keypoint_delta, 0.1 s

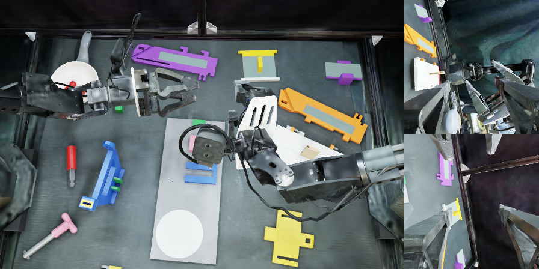R 55 641 305, -32 45 84, 14 -85 51, 59. L -27 651 326, 98 8 18, 10 -99 -9, 59. Camera 868, -1 94 35, 100 1 0

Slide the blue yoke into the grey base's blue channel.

R544475507489529451494555482 L500498516508535456489517508
